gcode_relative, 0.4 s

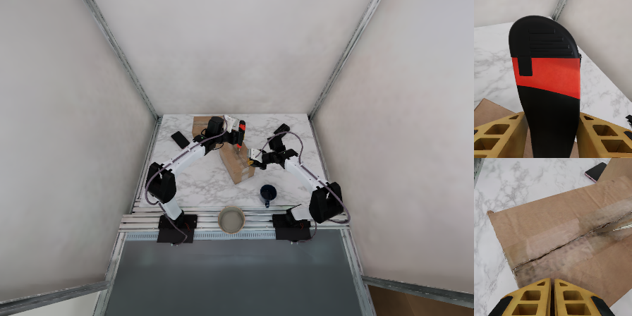R 274 -78 176, 16 77 -62, 98 -6 17, 1. L 400 -30 253, 47 -77 -44, -65 -63 42, 37. Camera -157 1 984, 49 -1 -87, -1 -100 1

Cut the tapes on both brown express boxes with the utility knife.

T1 G91 G1 X0.5 Y0.0 Z-0.1 A0.3 B-0.3 C0.0 S0.1
T2 G91 G1 X14.9 Y13.9 Z-4.1 A0.2 B0.2 C0.2 S0.0
